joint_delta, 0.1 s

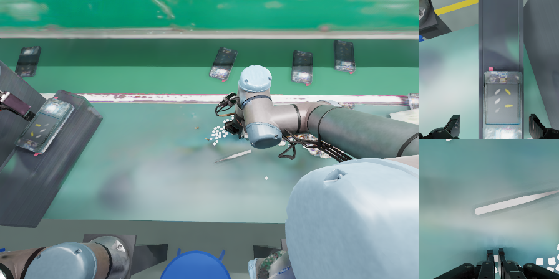R joints 98 -77 126 -139 -90 2, 427 -114 16, 0 0 -100, -11 99 0, 8. L joints 98 -105 112 -97 -89 27, 359 495 263, 0 0 -100, 31 95 0, 88. Camera 71 -16 754, 41 2 -91, 2 -100 -1

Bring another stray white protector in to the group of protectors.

R500501499500500500515
